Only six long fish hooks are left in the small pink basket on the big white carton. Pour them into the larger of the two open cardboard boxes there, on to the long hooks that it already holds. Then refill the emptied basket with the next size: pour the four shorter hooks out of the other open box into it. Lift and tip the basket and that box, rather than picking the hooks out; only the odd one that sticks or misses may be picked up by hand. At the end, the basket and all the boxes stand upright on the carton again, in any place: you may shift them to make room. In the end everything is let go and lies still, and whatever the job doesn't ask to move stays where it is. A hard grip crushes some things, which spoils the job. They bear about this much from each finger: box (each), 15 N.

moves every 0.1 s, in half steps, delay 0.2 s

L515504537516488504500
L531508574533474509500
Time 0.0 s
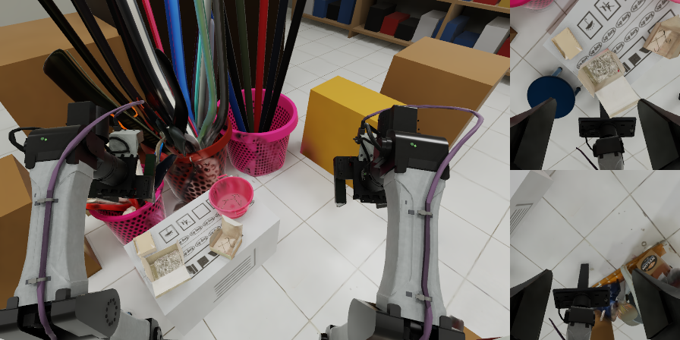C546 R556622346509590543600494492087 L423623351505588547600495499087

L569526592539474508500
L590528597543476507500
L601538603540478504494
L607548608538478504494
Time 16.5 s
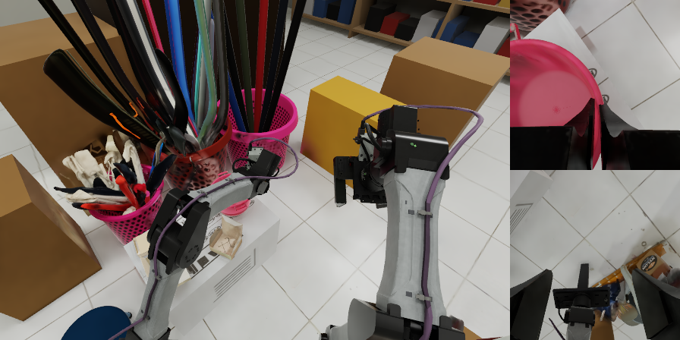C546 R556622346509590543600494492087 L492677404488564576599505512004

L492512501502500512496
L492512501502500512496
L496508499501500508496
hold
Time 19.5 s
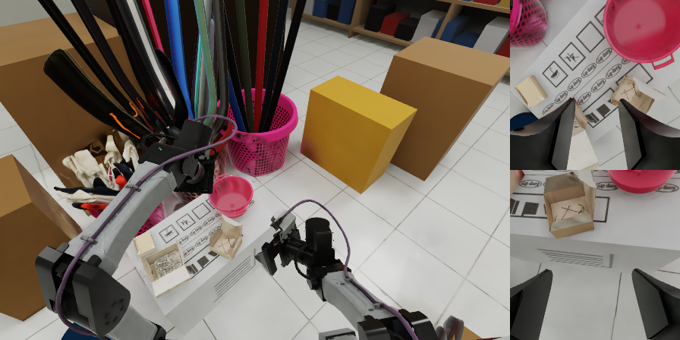C546 R502677343429541557564506576087 L453639371495581559600505501046

R447500502532472515500 L416422388482518483500
R453500501528476514500 L428436392482516483500
R465492507522482512500 L442456416484510485500
R472492510517488509500 L447472435486504488500
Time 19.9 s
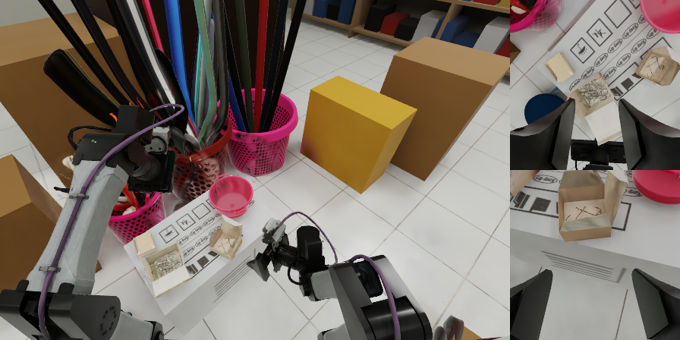C546 R496685343421533551554503584087 L433627361499584554600501500046

R481484507513492508500 L477486452488506488500
R485480506511492506500 L501492466490508488500
R485478504511494506500 L520494475494510487500
R485480504509494505500 L522490477498508488500
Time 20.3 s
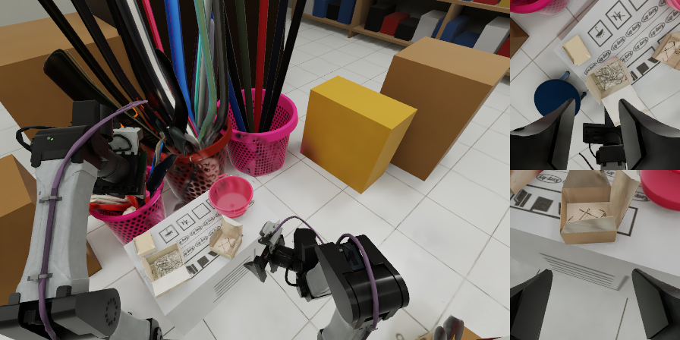C546 R494687343418530549551500586087 L421624354498587549600501503046

R488480502509494505500 L521486479500506488500
R488484502507494505500 L521486479500504488500
R490488500505494505500 L519486481500504490500
R492492501 L512488486501502494500
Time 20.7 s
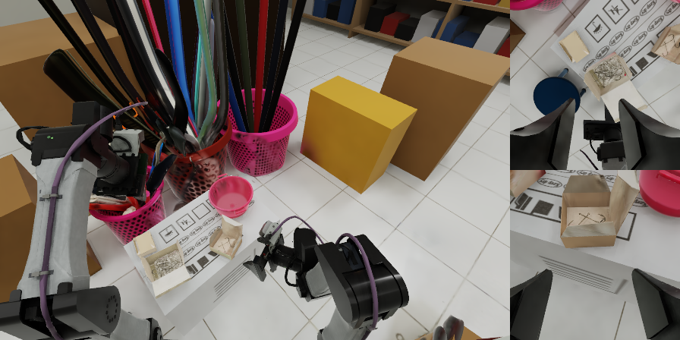C546 R493686344418528549551498586087 L422624353501588547600499500046

R496494501 L508492489
R497494504 L503494494
R497496504 L501494496
L498494498
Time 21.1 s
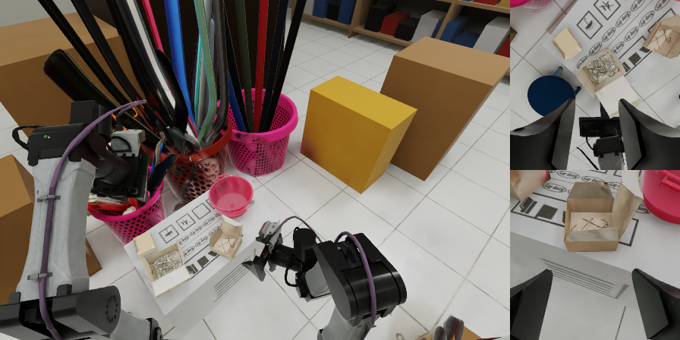C546 R492685343416526548549498587087 L424624352505589546600495498046

L498496500
hold
hold
hold
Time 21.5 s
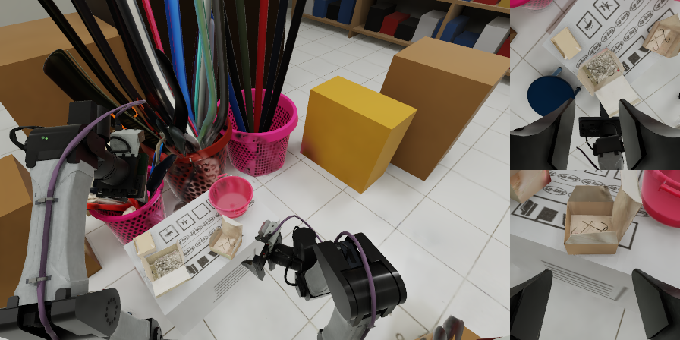C546 R492684344416525547548498587087 L424623351505588547600495498046

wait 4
R491506509502502500500
R479510519504504501500
R470518522
R472516526506506501500
R478512527506506501500
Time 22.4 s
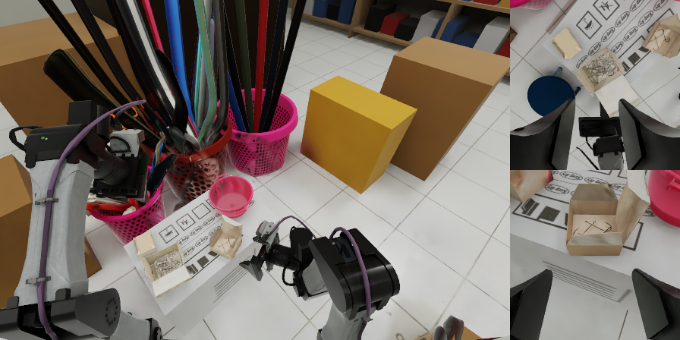C546 R489687344415526546547499588087 L424623351505588547600495498046

R482512526504506501500
R491504519504506501500
R498500514504506501500
R502496510504506501500
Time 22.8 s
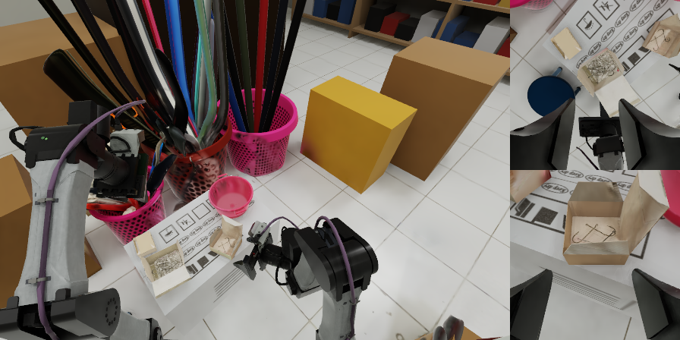C546 R485691346415527545546499589087 L424623351505588547600495498046

R503496509504506501500
R503496509504504501500
R503498507
R503500507
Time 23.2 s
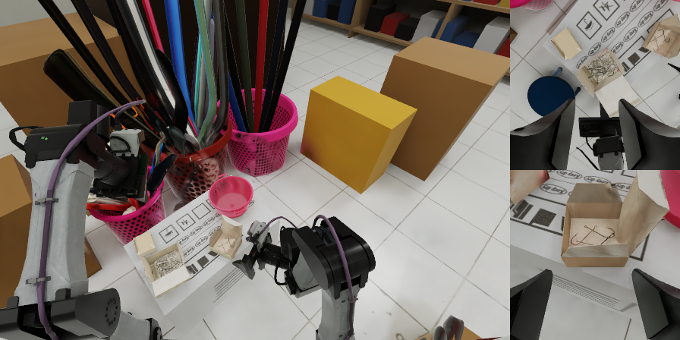C546 R484690346415526546547499588087 L424623351505588547600495498046

R503500505
hold
hold
hold
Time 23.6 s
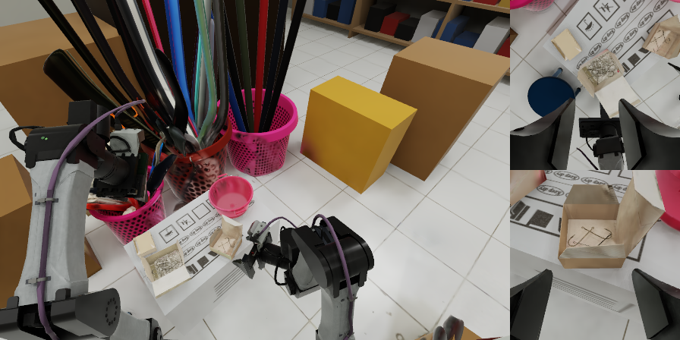C546 R484690347416526547548498588087 L424623352505588548600495498046

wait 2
R493502509500502500500
R481506517500504500500
R468510521
R458512520
R461510516
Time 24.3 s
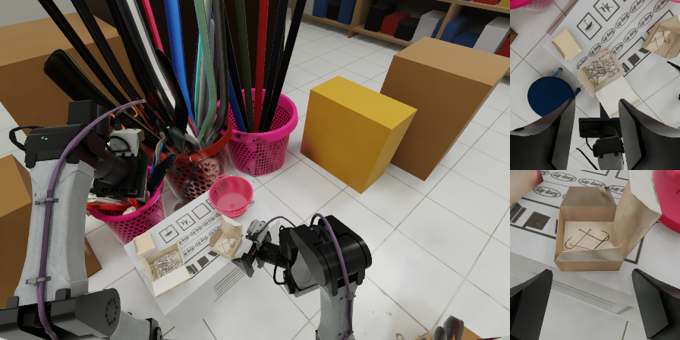C546 R483691349416526548549498587087 L424623352505588548600495498046

R463508515500498500500
R478502511
R487500506
R496504499
